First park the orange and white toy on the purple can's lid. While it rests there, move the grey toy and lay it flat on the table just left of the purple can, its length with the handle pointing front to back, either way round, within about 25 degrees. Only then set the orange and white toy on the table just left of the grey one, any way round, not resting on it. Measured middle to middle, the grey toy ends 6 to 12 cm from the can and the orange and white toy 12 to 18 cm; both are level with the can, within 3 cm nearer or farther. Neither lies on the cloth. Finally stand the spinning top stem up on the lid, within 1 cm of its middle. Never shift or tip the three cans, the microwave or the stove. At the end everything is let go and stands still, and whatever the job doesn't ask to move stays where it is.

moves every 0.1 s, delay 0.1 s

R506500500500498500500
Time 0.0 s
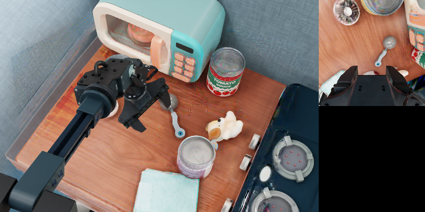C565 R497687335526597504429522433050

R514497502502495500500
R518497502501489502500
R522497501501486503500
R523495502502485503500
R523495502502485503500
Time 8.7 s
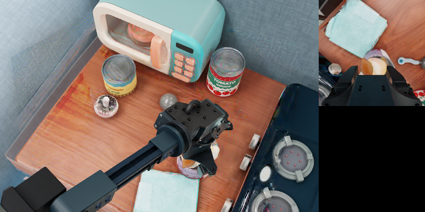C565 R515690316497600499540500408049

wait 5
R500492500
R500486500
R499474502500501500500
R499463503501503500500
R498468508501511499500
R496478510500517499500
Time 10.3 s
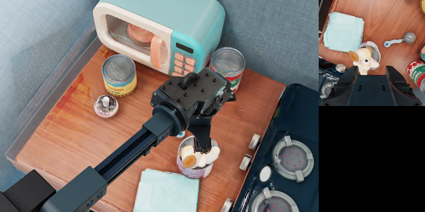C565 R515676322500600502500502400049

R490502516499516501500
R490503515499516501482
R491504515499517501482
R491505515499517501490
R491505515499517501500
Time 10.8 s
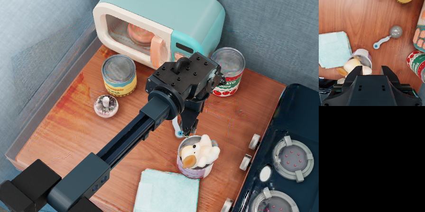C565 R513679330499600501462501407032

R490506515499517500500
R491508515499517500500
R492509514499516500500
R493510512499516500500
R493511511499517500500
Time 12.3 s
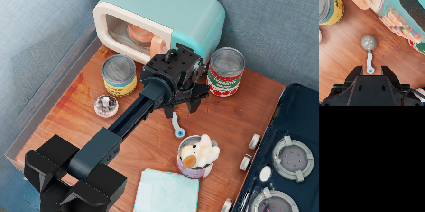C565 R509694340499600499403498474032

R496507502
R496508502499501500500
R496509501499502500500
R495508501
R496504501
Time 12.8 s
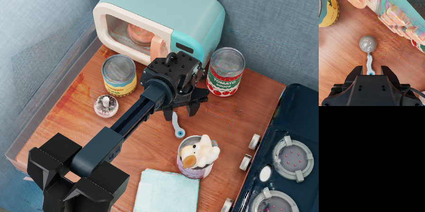C565 R509697340499600499403499477032

R496502502
R496501502
R496501502
R496501502
R496501502
R497500502
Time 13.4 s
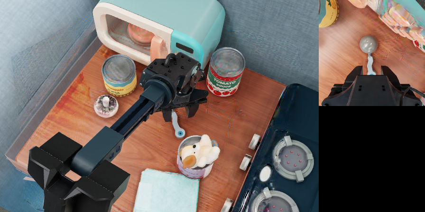C565 R509698341498600499403498477032

hold
hold
hold
R499504499
R498509499
R498512499
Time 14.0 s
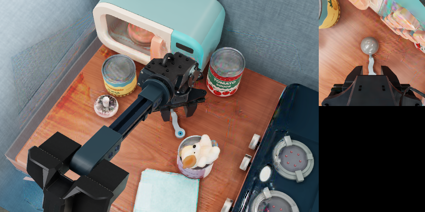C565 R508699341499600499403499477032

R498511499
R499509499
R500508500
R500506500
R499506499
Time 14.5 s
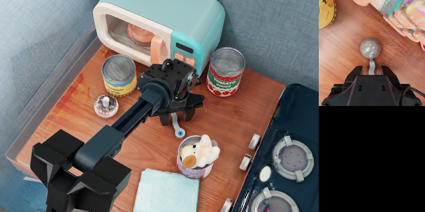C565 R508703341499600499403499477032

R499507500
R500505500
R500504499
hold
R500501500500500500469
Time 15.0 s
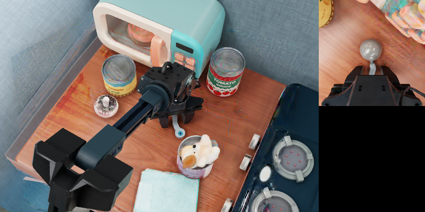C565 R507706341499600499403499477032

R500501500500500500469
R500500500500500500484
R500500500500500500489
R500500500500500500489
R500501500500500500489
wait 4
R501493501
R501486502
R499479499500507500490
R497474497500514500490
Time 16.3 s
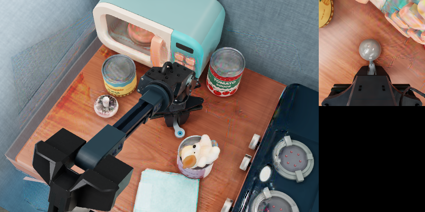C565 R507705341499600499402499479012

R494473495501517500490
R492477493501518500490
R489482490500518500490
R487485488500517500490
R485488487500517501490
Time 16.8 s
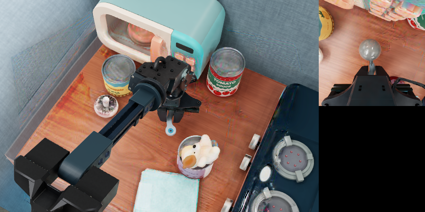C565 R504695337500600500401500516012

R485491486500518501490
R485496487500518500490
R486501488500518500490
R488506491501518500490
R490509492501518499490
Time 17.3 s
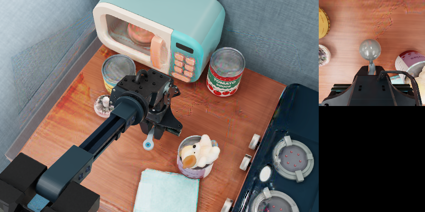C565 R498695330498600497411500546012

R493512495501512500490
R496512497500506500490
R498511499500505500490
R498509499501504500490
R498507499
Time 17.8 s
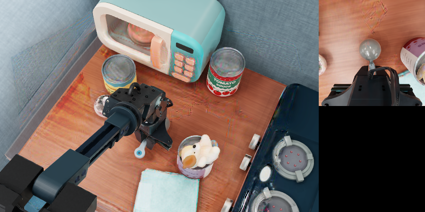C565 R496701328499600499422500562012

R499506500
R499506500
R499507500
R500507501
R499506500
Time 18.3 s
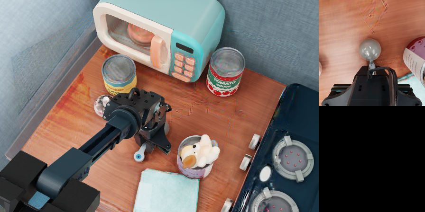C565 R495704327499600499422500562012

R499503500499501501520
R499500500500501500520
R499499501500500500515
hold
hold
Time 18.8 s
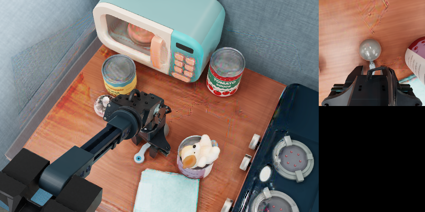C565 R495706327499600498422500563031

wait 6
R501494501
R502487502
R503474502501502500500
R503463499501505500500
R510453496501511499500
R516448491501515499500
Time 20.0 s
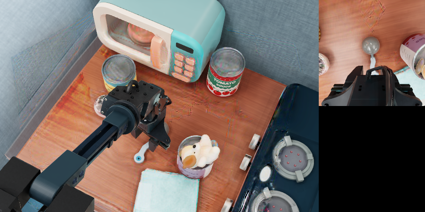C565 R495696328498600497425501566031

R528451487502517499519
R537455483502518499519
R538470481501517499510
R533483483501513500500
R526490485500510500500
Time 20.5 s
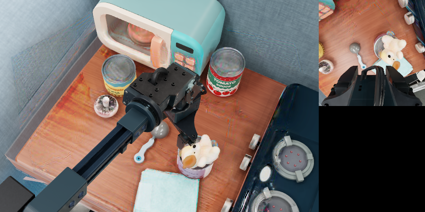C565 R508676322499600499443500582049

R518493489500507500500
R514501491500506501500
R512507492500505501500
R512508493500505501500
R510507493500504501500
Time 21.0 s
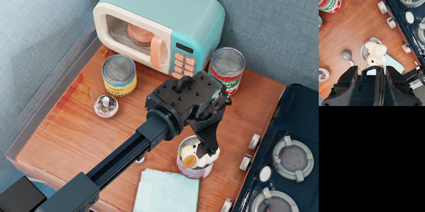C565 R515675318499600498452501588049

R507504495
R504505497
R503507498
R503508498
R503509498
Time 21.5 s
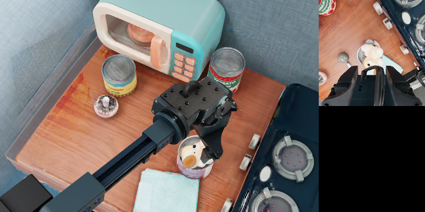C565 R517677317499600498453501588049

R503508498
R502505498
R502503498
R502502498
R502502498
R503501498
R503501498
R502501499
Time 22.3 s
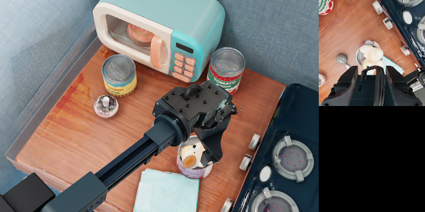C565 R517679317499600498454501589049

hold
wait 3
R499504500
R498508500
R497514500
R498516500
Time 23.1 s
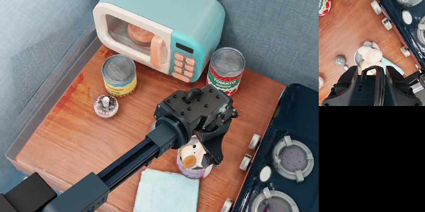C565 R517682317499600499454501589049

R498515500
R498511500
R499509501
R499508501
R498508501
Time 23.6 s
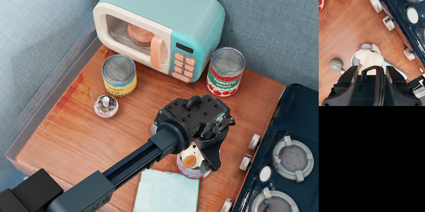C565 R517688316499600498454501589049

R498505501
R498505501
R499506502
R499505501
R498502501
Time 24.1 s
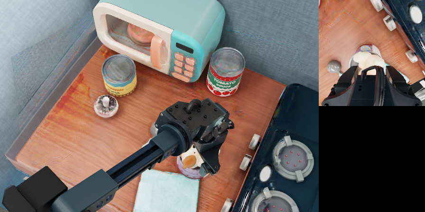C565 R517691316499600498455501589049

R498501501500500500460
R499500502500500500460
R498500501500500500462
R498500501500500500462
R499500501500500500462
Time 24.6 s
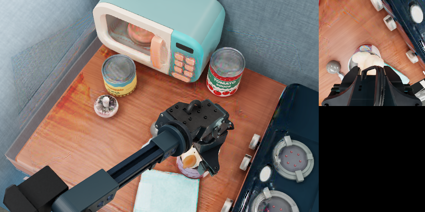C565 R517691316499600498455501589039

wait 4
R500493501
R500487501
R496480503500502500490
R492474505500503500490
R484478510501508499490
R476486513501514499490
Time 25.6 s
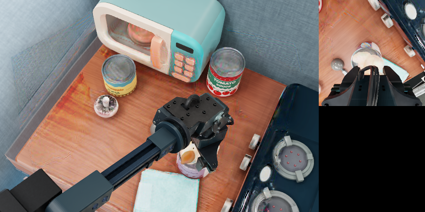C565 R515685317499600499465501594039

R472494513500514500490
R471498512499514501490
R472500512499515501490
R474501512500514500490
R474503512500514500490
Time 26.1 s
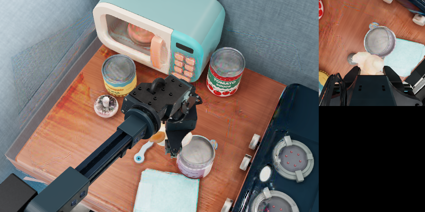C565 R504684322499600498494501600039

R474504511500515500490
R475507512500514500490
R475508512500514500490
R476510511500515500490
R477512511500514500490
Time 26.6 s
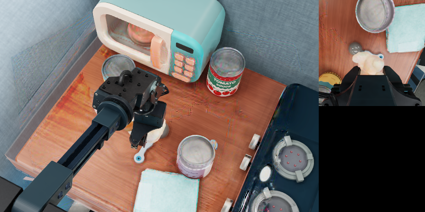C565 R493687327498600498527503596039

R479516510500514500490
R481518508500514500490
R488512505499507500490
R492511503499503500490
R494513503500504499490
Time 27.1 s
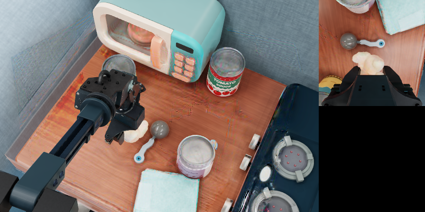C565 R485694330498600498550503587039

R494514502499504500490
R495511502499502500490
R496508502500501499490
R497504501
R497505501
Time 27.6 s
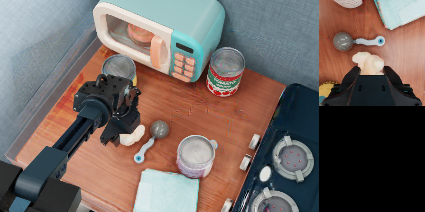C565 R483699330498600498556503583039

R499506501
R499507500
R499508500
R499505500
R499502501500499500514
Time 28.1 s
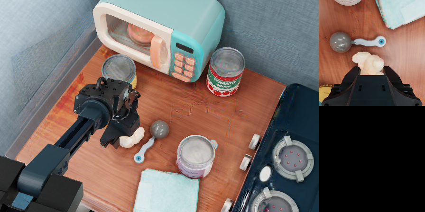C565 R483703330498600498556503583039

R499500501500499500513
R499500501500499500510
hold
hold
hold
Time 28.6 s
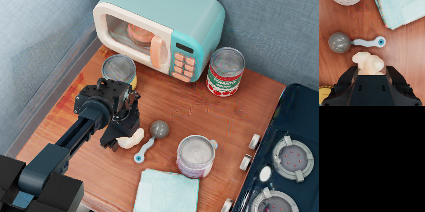C565 R483703330498600498556503583049

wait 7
R500493501
R501486502
R500475502500502500500
R499466501500504500500
R498470505501511499500
R496478509501517499500
R494485510500517500482
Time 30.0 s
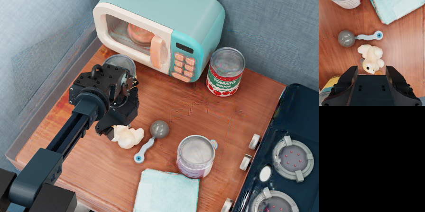C565 R482693333498600499566502575049

R493487512500517500482
R493491513499518500490
R492493514499517500500
R492498514499517500500
R492500514499518500500
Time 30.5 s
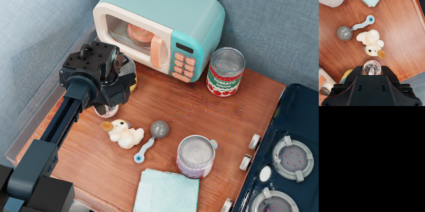C565 R479687340498600501588501548032

R495501507498509500500
R496504505498507500500
R496506505498511500500
R497507505499511500500
R498504503499506500500
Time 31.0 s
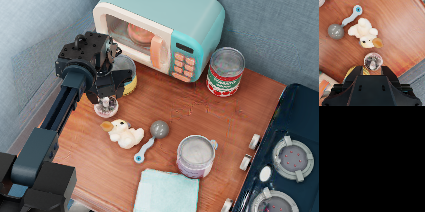C565 R476690344498600499597502526032

R500503501499503500500
R500505500500503500500
R500506500500503499500
R500507500500503499500
R500507499
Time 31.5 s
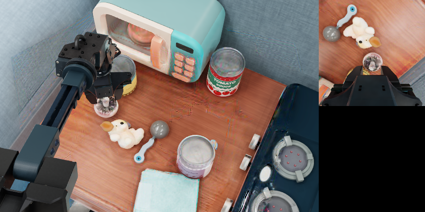C565 R475692345498600499598502521032

R500504498
hold
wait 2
R500504500499501500500
R499507500
R500509500
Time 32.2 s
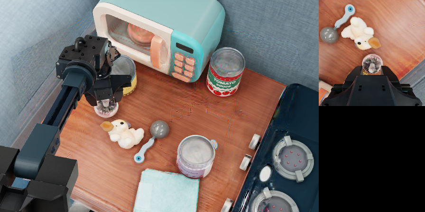C565 R475694345498600498598502520032

R500508500
R499508499
R499507500
R500507500
R500507499
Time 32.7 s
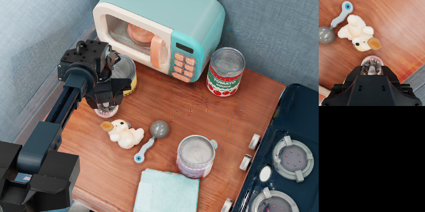C565 R475697345498600498598502520032

R500505499
R500503499
R500501500500500500469
R500500500500500500469
R500500499500500500484
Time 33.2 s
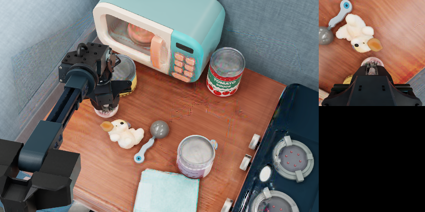C565 R475699345498600498598502520015

R500500500500500500490
R500500500500500500490
R500500500500500500490
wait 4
R500494500
R500488501
R501474501
R501464500
R511455494
R521455487
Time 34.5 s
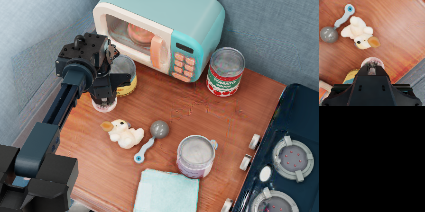C565 R475691344498600497598502520012

R528465483
R534474481
R533479480
R533483479
R534487477
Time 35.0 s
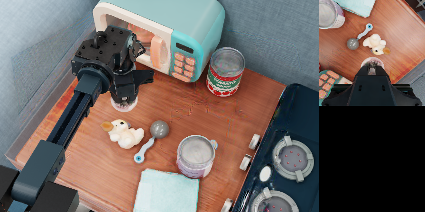C565 R487678338499600499598502522012

R534489476
R535492476500503501490
R534496475
R534497475
R532503475
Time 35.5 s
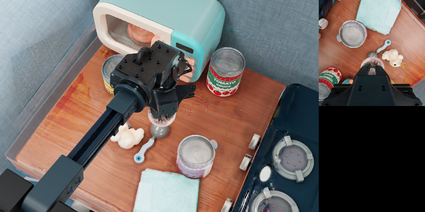C565 R503675329500600500598500522012

R530508476
R526511479
R518506486
R511510491
R507514494
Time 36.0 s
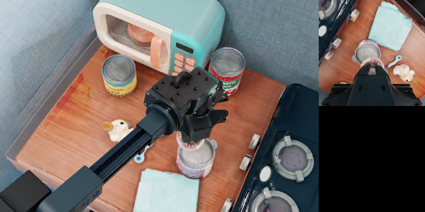C565 R514677320499600498598502521012

R506513495
R505511496
R505508496
R504505497
R503505497
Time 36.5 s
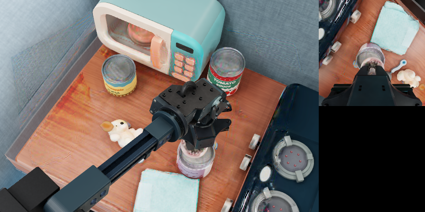C565 R515683319499600498598502521012

R502506498
R502507498
R502506498
R502504498
R502502498
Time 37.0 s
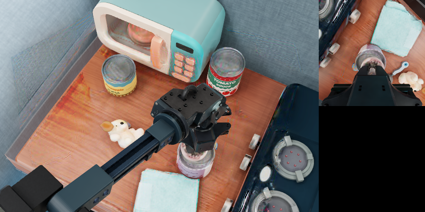C565 R515686319498600498598502520012

R502500498
R502500499
R502500498
R502500498
hold
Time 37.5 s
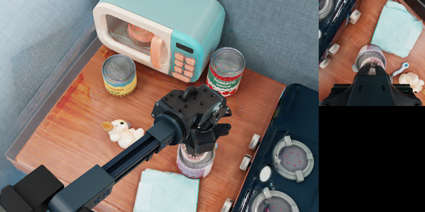C565 R516686318498600498598502520012

hold
hold
hold
R500500500500500500517
R500500500500500500517
R500500500500500500513
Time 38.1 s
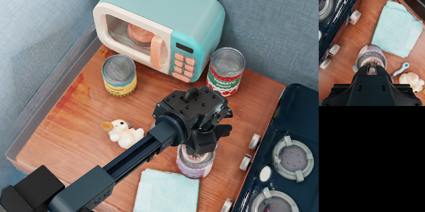C565 R516686318498600498598502520020

hold
hold
hold
hold
R500494500500500500523
R501489500500500500523
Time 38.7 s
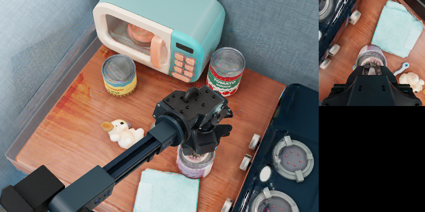C565 R516686318498600498598502520033

R501480501500500500512
R501474501
R499467499
R497463497
R495467495
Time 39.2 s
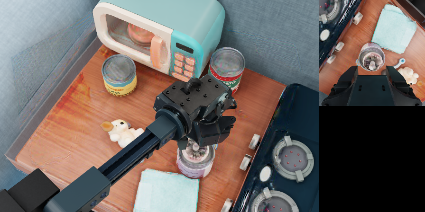C565 R516677318498600498598503520049

R494473494
R494481493
R495487494
R497492496
R498495498
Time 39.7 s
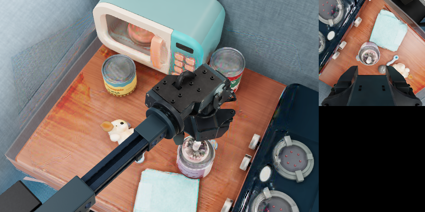C565 R514668317499600499598501520049

R498497498
R498497498
R499497499
R499498499
hold
